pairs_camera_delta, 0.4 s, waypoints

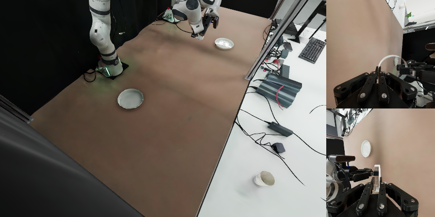R 270 -589 1157, 30 1 95, -42 90 13, 20. L 299 -597 1233, -43 90 8, -28 -5 -96, 4. Camera 863, 1 -56 -83

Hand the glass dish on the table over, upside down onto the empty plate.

R: position x=-1 y=+1 z=-1 grip=-20 | L: position x=-3 y=+0 z=-1 rotation rx=+0.1 ry=+0.2 rz=-0.1 grip=+26
